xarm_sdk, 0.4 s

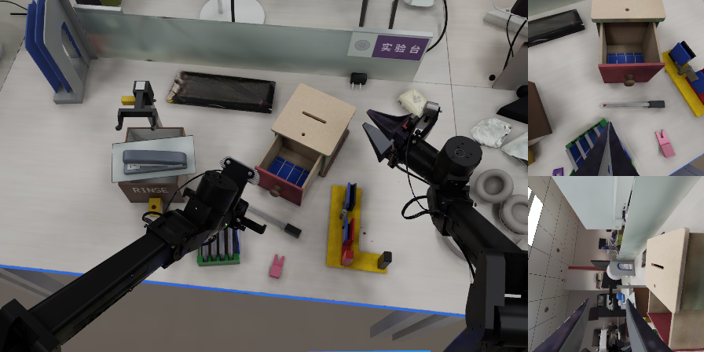R 481 -210 221, 72 70 -2, -2 0 -100, 43. L 351 53 130, 57 -33 -76, -50 -86 0, 0. Camera 1 0 953, 44 0 -90, -1 -100 -1
right.set_servo_cartesian([481.4, -209.5, 221.3, -91.1, 0.8, -45.8])
right.set_gripper_position(418)
left.set_servo_cartesian([351.5, 52.7, 129.9, 180.0, -40.9, -30.2])
left.set_gripper_position(0)

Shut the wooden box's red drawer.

right.set_servo_cartesian([480.4, -207.6, 223.0, -90.5, 0.3, -45.2])
right.set_gripper_position(426)
left.set_servo_cartesian([355.8, 43.9, 122.6, 180.0, -40.9, -30.2])
